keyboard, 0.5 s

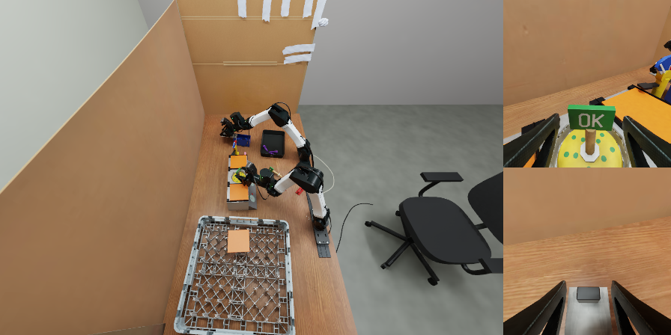R -222 966 1081, -85 51 17, 19 0 98, 47. L -67 897 652, -86 8 50, 51 0 86, 66. Camera 1060, 0 79 61, 100 0 0

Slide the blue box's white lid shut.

R> f1 x29 L> d24 r6 s15 k1 z2
